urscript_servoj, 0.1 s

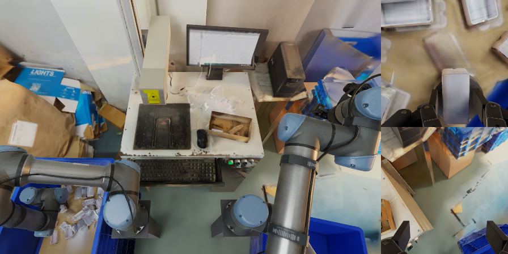R joints -109 -54 -113 -75 82 16, 269 -519 416, 39 -28 -88, -60 -80 -1, 88. L joints 3 -153 -113 -4 90 237, 110 761 -299, 0 0 -100, -58 82 0, 45. Camera -129 -2 1048, 51 -2 -86, -1 -100 2
servoj([-1.8937, -0.9432, -1.9648, -1.3169, 1.4313, 0.2736]) # right
rq_move(0) # right
servoj([0.0487, -2.6784, -1.9734, -0.0677, 1.5734, 4.1302]) # left
rq_move(124) # left

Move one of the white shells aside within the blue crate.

servoj([0.0487, -2.6862, -1.9697, -0.0635, 1.5734, 4.1307]) # left
